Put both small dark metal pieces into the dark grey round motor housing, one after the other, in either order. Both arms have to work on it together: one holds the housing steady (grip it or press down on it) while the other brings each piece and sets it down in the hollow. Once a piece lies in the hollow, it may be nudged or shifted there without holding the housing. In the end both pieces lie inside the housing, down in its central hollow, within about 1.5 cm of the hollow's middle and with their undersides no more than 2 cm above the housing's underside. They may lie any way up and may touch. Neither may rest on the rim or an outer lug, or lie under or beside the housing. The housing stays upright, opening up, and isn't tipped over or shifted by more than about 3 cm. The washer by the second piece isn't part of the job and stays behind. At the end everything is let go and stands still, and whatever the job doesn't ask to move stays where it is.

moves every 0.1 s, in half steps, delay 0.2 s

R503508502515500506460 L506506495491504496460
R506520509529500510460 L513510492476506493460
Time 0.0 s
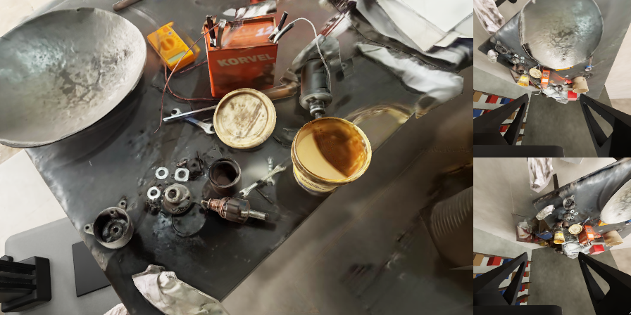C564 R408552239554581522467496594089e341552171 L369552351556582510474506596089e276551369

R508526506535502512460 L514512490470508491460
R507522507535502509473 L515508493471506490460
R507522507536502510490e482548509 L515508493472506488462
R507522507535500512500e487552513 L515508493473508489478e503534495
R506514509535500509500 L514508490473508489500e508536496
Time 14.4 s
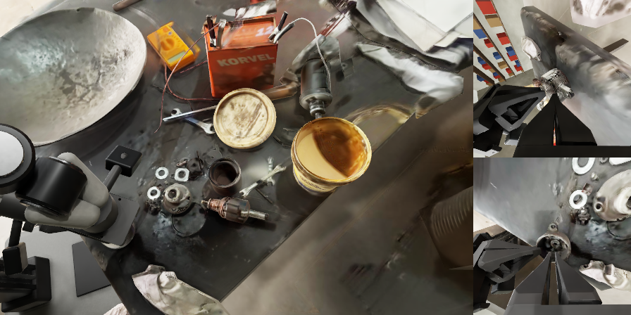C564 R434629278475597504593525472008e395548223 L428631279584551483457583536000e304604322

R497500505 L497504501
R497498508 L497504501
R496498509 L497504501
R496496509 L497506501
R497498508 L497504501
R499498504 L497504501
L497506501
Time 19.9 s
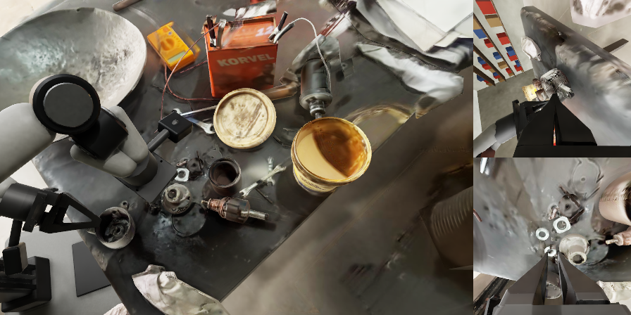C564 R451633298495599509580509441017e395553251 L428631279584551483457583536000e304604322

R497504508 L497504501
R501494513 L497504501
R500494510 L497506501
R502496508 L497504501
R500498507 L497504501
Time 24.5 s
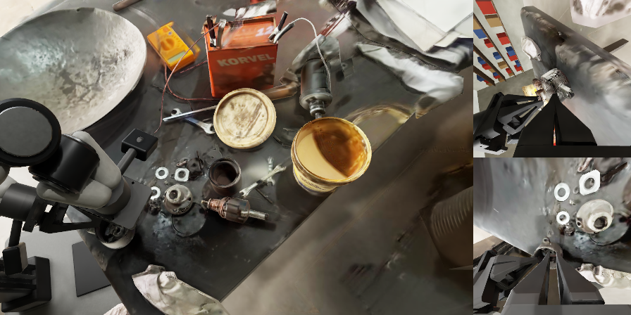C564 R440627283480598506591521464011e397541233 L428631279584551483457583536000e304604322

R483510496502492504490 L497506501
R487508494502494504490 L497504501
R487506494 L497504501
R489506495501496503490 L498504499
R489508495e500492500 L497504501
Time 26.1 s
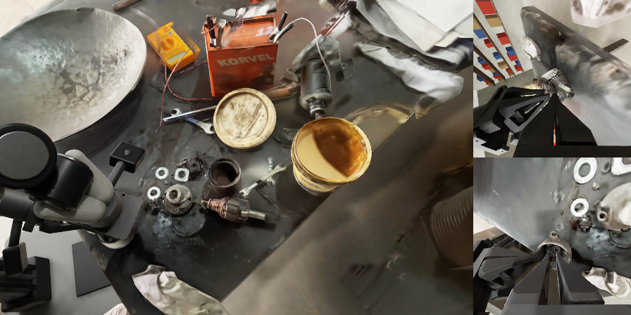C564 R434631281474596506592526472011e396540229 L428631279584551483457583536000e304604322

L497504501
R497508501 L498504499
R493514500 L498504499
R491516499 L497504501
R489518498 L497506501
R491516499 L498504499
R493514500 L498504499
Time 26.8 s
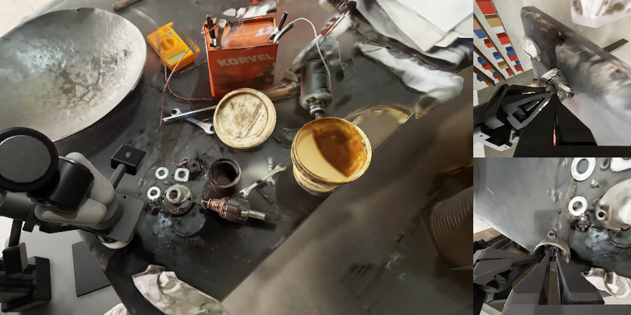C564 R435633280476597505592525471011e396541229 L428631279584551483457583536000e304604322

R493514503 L497504501
R493514503 L497504501
R493510503 L497506501
R494506505 L497504501
R497502505 L498504499
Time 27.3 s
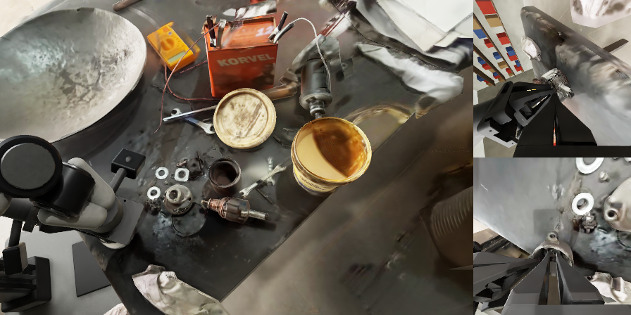C564 R433635279475597505592525471011e396543229 L428631279584551483457583536000e304604322

R497502505 L497504501
R497502505 L497504501
R497502505 L497504501
R495502504 L497504501
R497502501 L497504501
L497504501
L497504501
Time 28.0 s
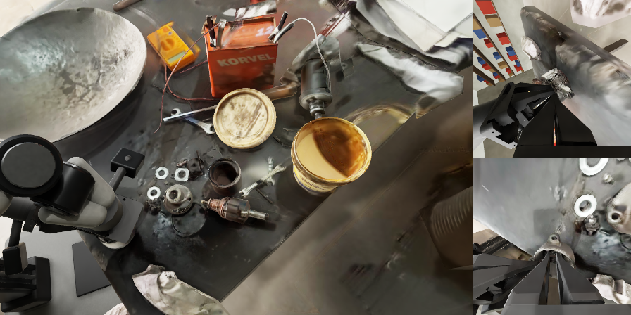C564 R433636280475597505592526472011e396543229 L428631279584551483457583536000e304604322

L497504501
R500500500499500502514 L498504499
R500500500499500502505 L498504499
L497504501
L497504501
L498504499
L498504499
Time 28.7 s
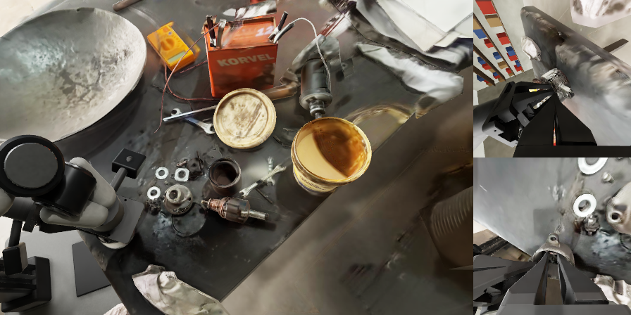C564 R433636280475597505592526471015e396543229 L428631279584551483457583536000e304604322

L497504501
R506472499 L497504501
R514442497 L498504499
R521436495 L497504501
R523424491 L497484501
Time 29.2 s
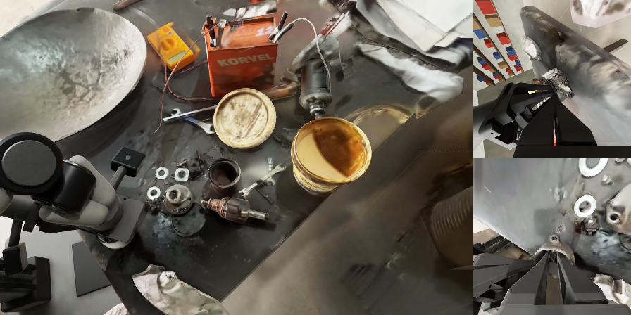C564 R434633280474596505592526472015e396542229 L428631279584551483457583536000e304604323

R520410489 L497462501
R511440491 L486454503
R508474496 L481454499
R492502497 L479460498496500495500
R491506496 L484466499496500495500
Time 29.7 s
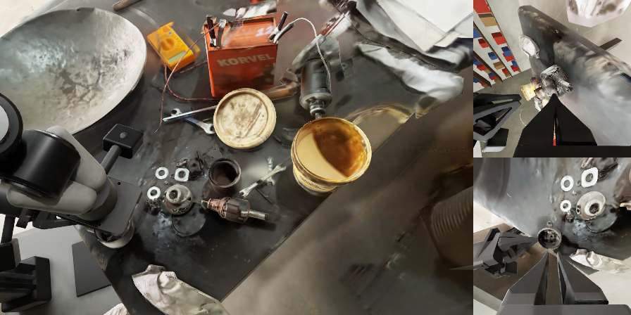C564 R440616279477597505593524472015e396530228 L425629281582555484453580537000e302603324

R493502495 L490466500497500493500e492494519
R495502497 L494466501497500493500e498494521
R497502498 L498468503499500494500
L501464506497498493500
L502464501497498493500
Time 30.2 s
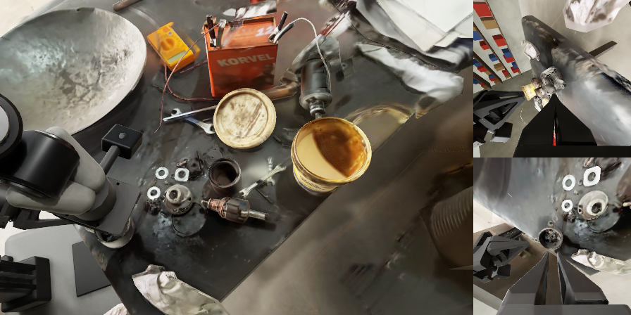C564 R439616279476597505593525472015e396530228 L419627280581556483453580537000e298602328

L500466500497498493500
L502468501497498493500e503494517
L503472502497498493500e504494515
L509474501497500493500
L512474501497500493500
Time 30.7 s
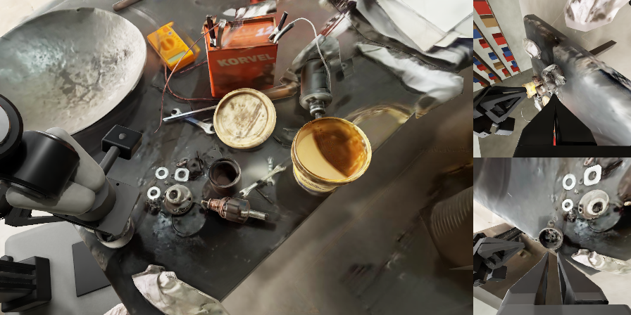C564 R439616279475597505593525471015e396530228 L417625281581556484453580537000e297601329

L510474500497500493500
L510474500497500493500
L509478501497500493500
L506486499
L503490499
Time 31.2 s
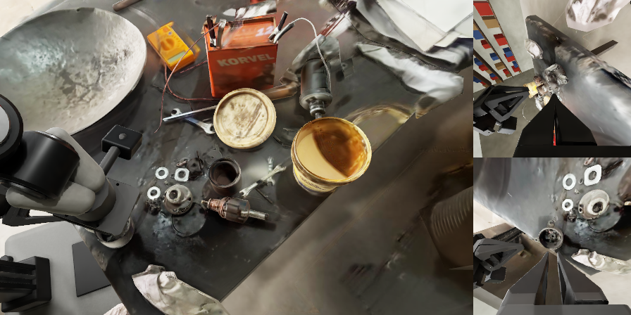C564 R439616279475597505592525471015e396530228 L418624281582555483454581537000e298601331

L503494499
L503496499
hold
hold
hold
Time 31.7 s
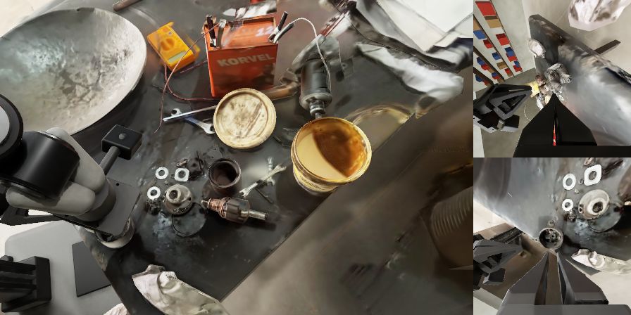C564 R439616279475597505592525471015e396531227 L418623280583553483455582536000e298601331

R493514500513500492500
R487530498524502483500
R484542492528506480500
R485544487527506482500
R486542495526504484500
R487542501525504485500
R494538508515502489500
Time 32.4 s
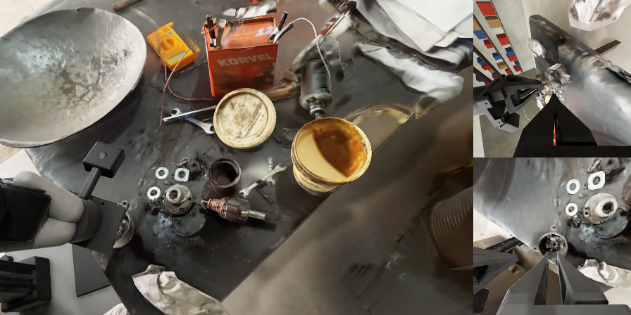C564 R434625279488596524595518474015e392540212 L418622280583553483455582536000e298601331

R498532511506502495500
R504518515
R508512520
R513512513
R512512511
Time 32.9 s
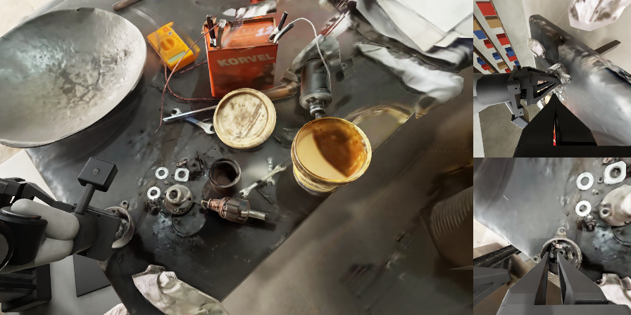C564 R430633280492594533595517474015e389547206 L418622280583553483455582536000e298601331

R509510511
R512508511
R512506511
R509508511
R507512507
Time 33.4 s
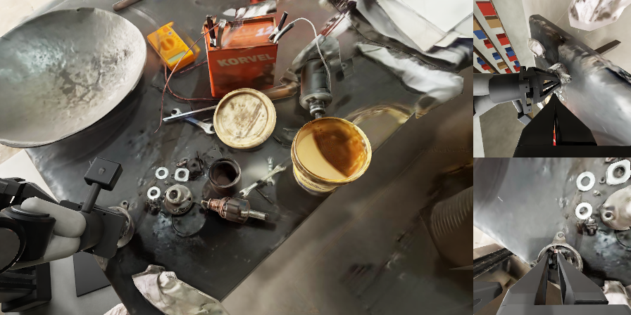C564 R431636282493594533595517474015e389549208 L418622280583553483455582536000e298601331

R507510505
R506508502
R504508501
R504508501
R504508501
R504508501
R504508501
R504508501
R504508501499500497492
R504508501499500497492
R501506503
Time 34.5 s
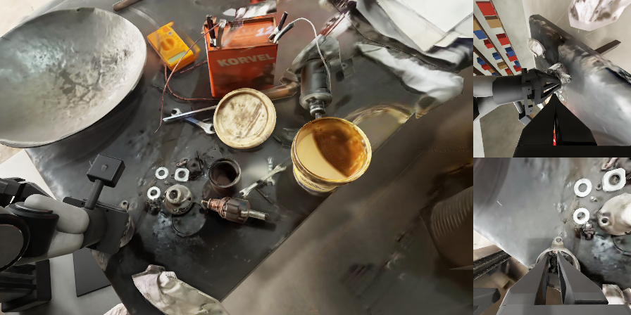C564 R432636283494594534595516474012e390550209 L418622280583553483455582536000e298601331

R496506502
R496506502
R496506502
R496506499
R495506497
R496504495
R493504495
R493504495501498503512
R496506492499500502512
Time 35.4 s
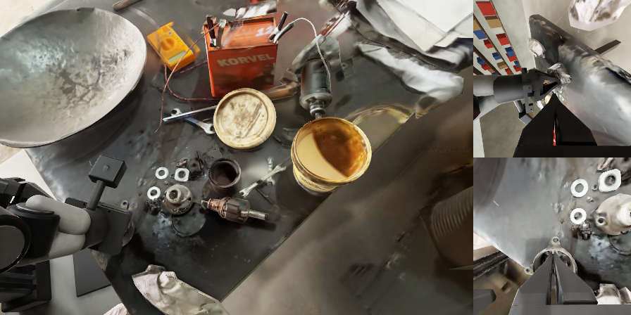C564 R433637283495594534595515474003e390550209 L418622280583553483455582536000e298601331

R499504494498500499508
R497506493
R497506493
R497506493
R501472481
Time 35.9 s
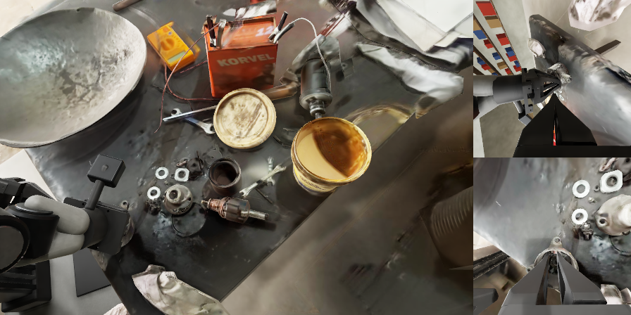C564 R433636283494594534595515474013e390549208 L418622280583553483455582536000e298601331

R501440470
R511430469488500507500
R523426487482496509500
R524440511478494514500
R521458512474494516500
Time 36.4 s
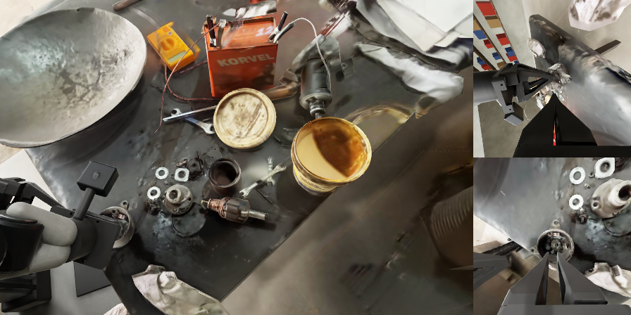C564 R432628276490595528595518473014e390543207 L418622280583553483455582536000e298601331

R520464516474494516500
R518462517474492516500
R516470516485494507500
R512478518
R503492507
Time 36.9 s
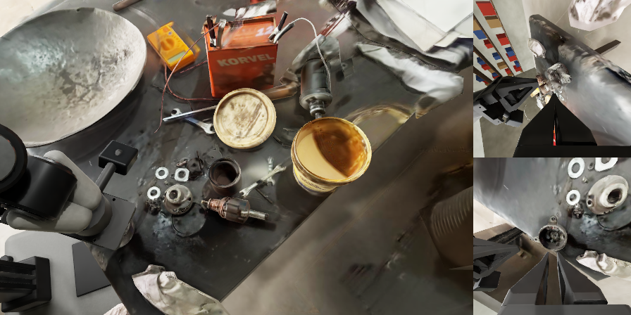C564 R436621277474596506592526472014e396534224 L418622280583553483455582536000e298601331

R502496504
R502496501
R503494502
R503496502
R502496501
hold
R497506501510502490506 L489498502
R492514502519506479506 L478496504
R486524493520508477500 L472496505
R485532480517510478500 L469502506
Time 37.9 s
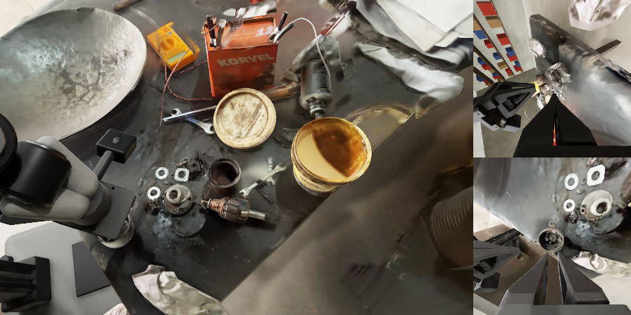C564 R437619280481598510594521473018e395534222 L418622281583553483456582536000e297601331

R485526490522508479500 L469500506e484486528
R486522495523506477500 L471498504e487484533
R487526494521506476500 L480500501
R487528498523506477500 L493496503
R492528502516506487500
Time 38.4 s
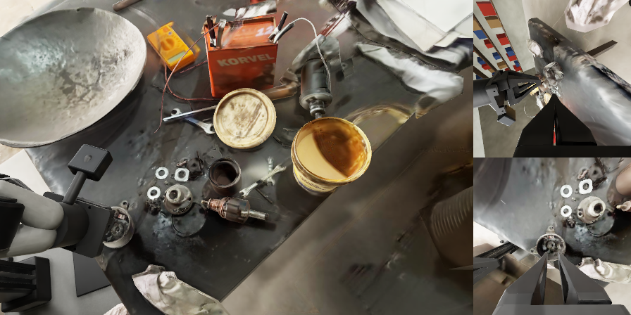C564 R435624279504596528595505470019e389544205 L411622282583553483455582536000e293598336

R496526502506504495500 Le512492518
R504516508505502496500 Le514490522
R505506511505502496500
R507506507 L500506500
R504510508 L498504499
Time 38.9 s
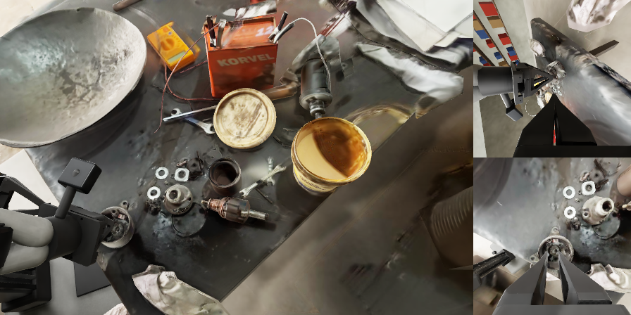C564 R432630279512592537595500468019e385549199 L411620282583552483456582536000e294597339

R506510509
R507510507 Le515490520
R507510507 Le519488522
R507508507
R505504506
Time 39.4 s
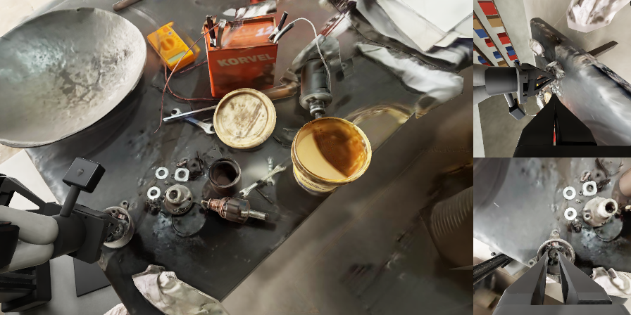C564 R432632280513592537595500468019e385551200 L411620282583553483455582535000e295596340

R505502503
hold
hold
hold
hold
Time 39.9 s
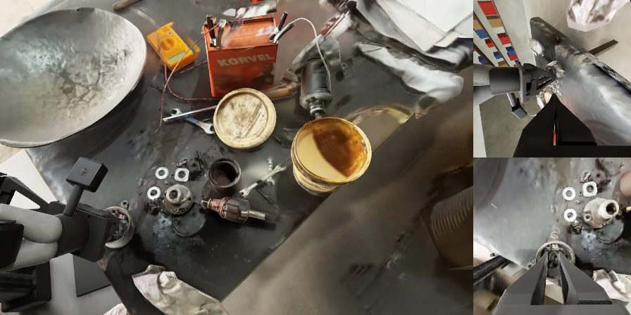C564 R433633281513592537595500468019e385552201 L411620283583553483455582536000e296596341

hold
hold
R504504501
R506510502
R505514503
R501514506
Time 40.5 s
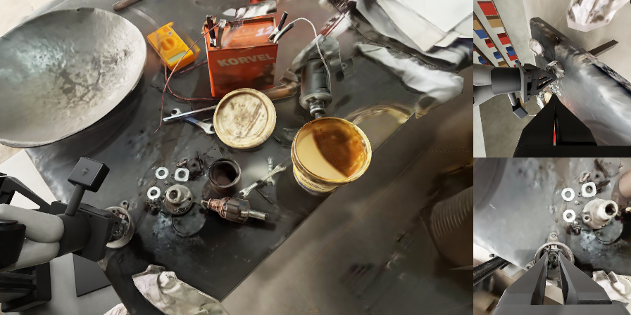C564 R434634281514592537595499468019e385552201 L411620282583553483455582536000e296596342

R499508504
R499506504
R499508504
R499512504
R498512506
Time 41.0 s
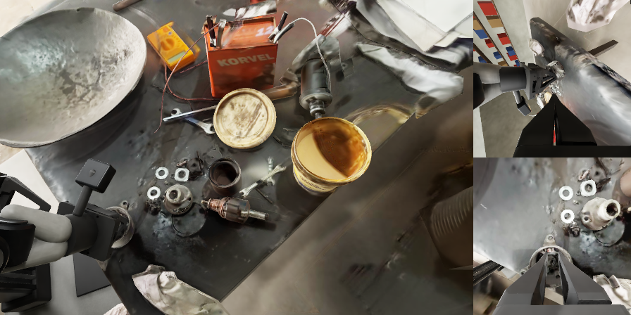C564 R435636282515592537594498467019e386554202 L411620282583553483455582536000e296596342

R498508503
R494508501
R493506500
R494506501
R494504501
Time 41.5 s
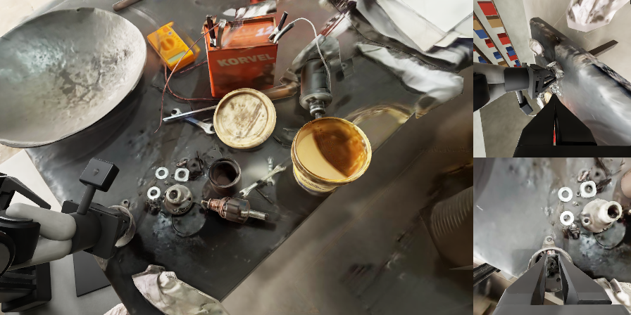C564 R436637283516591537594497467019e386555203 L411620282583553483455582536000e296596342

R493506500
R494504501
R494504501
R493504500501498503487
R492504502501498503487
R496502499
R496502499
R496500499
R496500499
R495500497
R493500493
R493500488
R492502483
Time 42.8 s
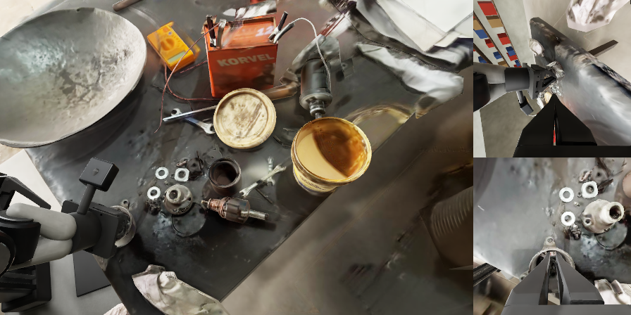C564 R436637283515591538595498467010e386555203 L411620282583553483455582536000e296596342

R492502483
R491502484
R492504487
R491506492
R493506493
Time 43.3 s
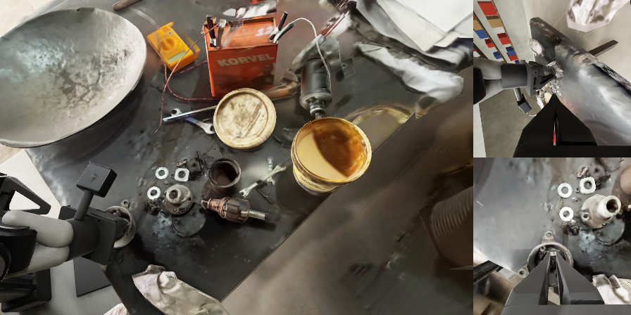C564 R436637280516591538595497467010e385554201 L411620282583553483455582536000e296596342

R493506493
R493506493
R492504494
R492506494
R493506495
R495504497
R497502498
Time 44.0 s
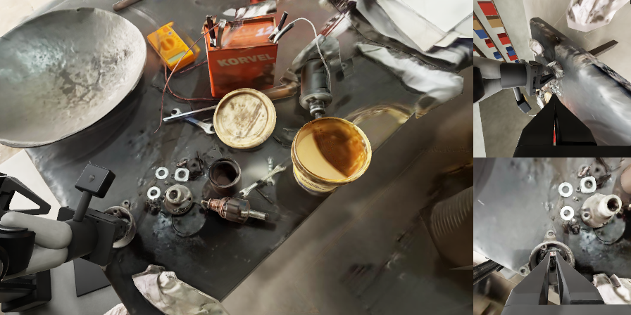C564 R435637280515591538595498468010e385553201 L411620282583553483455582536000e296596342

R497502498
R497502498
R497502498500500500514
R497504498500500500507
R497504498
R498502503
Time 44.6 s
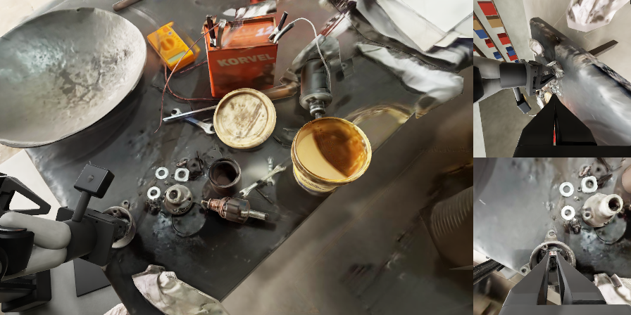C564 R435637280515591538595498468015e385553201 L411620282583553483455582536000e296596342

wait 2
R497490498
R496480492
R494454477
R499428473
R508408471500500493500
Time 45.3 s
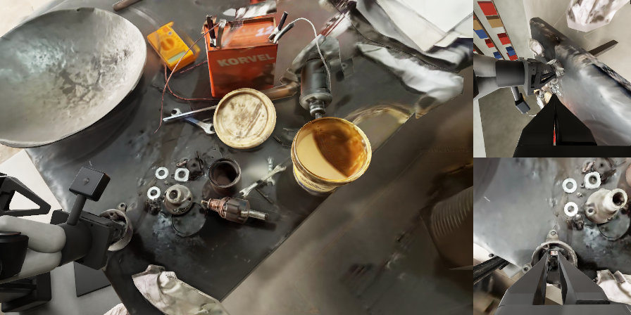C564 R432636278512592538595501468017e384551199 L411620282583553483455582536000e296596342

R515400471500502490500
R516434484500502493500
R523466499501500491500e496492492
R520480509503498492500e499506497
R513486509
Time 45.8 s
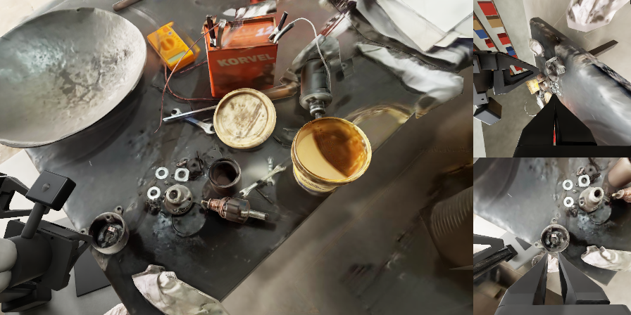C564 R429622271512592537594501467017e381540192 L411620282583553483455582536000e296596342

R514482507
R519480508502500494500
R512486508
R508490506
R502494504
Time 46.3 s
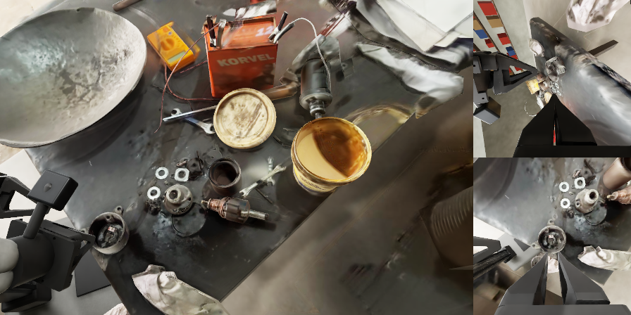C564 R430621271513592537594500467017e381541191 L411620282583553483455582536000e296596342

R503496502
hold
hold
hold
hold
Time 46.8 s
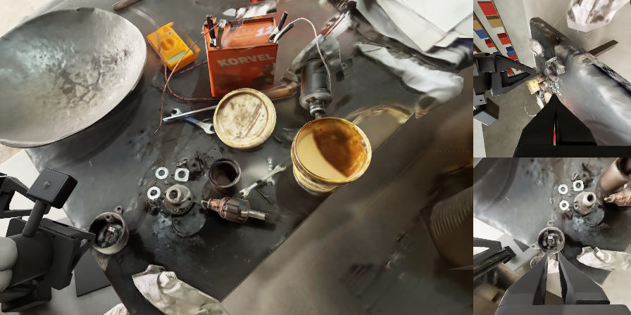C564 R430620272514592537594499467017e381541191 L411620282583553483455582536000e296596342

hold
hold
hold
hold
hold
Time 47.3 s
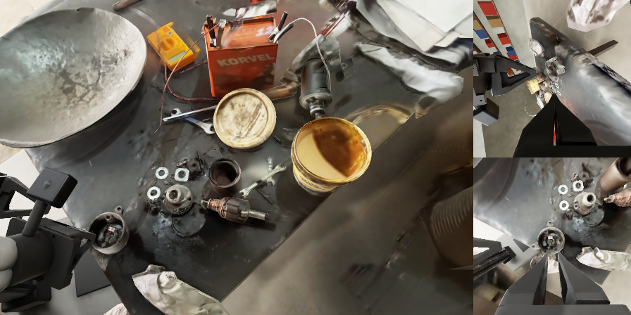C564 R430620272514592537594499467017e381541191 L411620282583553483455582536000e296596342

hold
hold
hold
hold
hold
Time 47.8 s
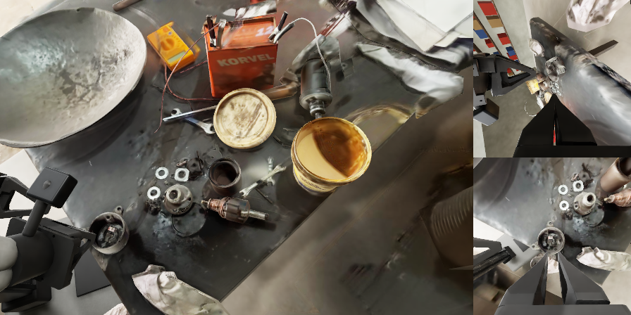C564 R430620272514592537594499467017e381541191 L411620282583553483455582536000e296596342

done
